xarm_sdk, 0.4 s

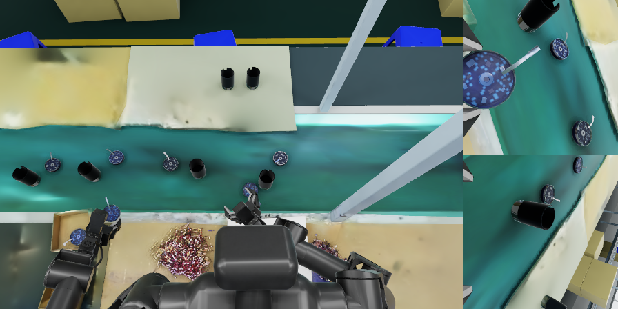R 360 39 118, 75 49 -45, 63 -74 25, 100. L 276 519 108, 70 1 -72, -23 -94 -24, 62. Camera 45 30 1313, 38 2 -92, 1 -100 -2
right.set_servo_cartesian([360.2, 38.6, 117.8, 150.7, -59.1, 66.2])
right.set_gripper_position(798)
left.set_servo_cartesian([275.7, 519.3, 107.8, -161.7, -40.9, -25.8])
left.set_gripper_position(492)

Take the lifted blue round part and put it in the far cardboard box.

right.set_servo_cartesian([374.3, -3.3, 113.3, 159.2, -60.7, 51.1])
right.set_gripper_position(799)
left.set_servo_cartesian([270.9, 573.6, 105.5, -168.2, -40.1, -5.6])
left.set_gripper_position(358)
